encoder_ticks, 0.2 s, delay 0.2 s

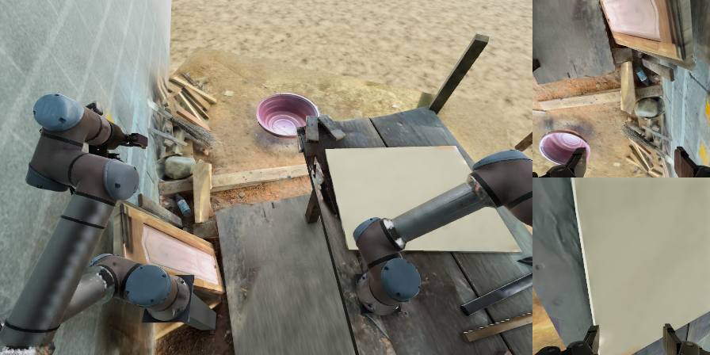R joints 14 -43 56 -80 -57 -77, 443 -996 143, 46 45 -77, -3 87 49, 67. L joints 73 -126 111 -102 -81 -14, 374 451 437, 47 1 -88, 0 100 1, 87. Camera -187 37 1079, 56 -2 -83, -2 -100 0
2209,1561,2681,1139,1401,1176,67,2876,615,3313,891,1124,1885,87

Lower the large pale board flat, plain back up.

2210,1541,2694,1130,1399,1179,70,2876,615,3313,891,1124,1885,87
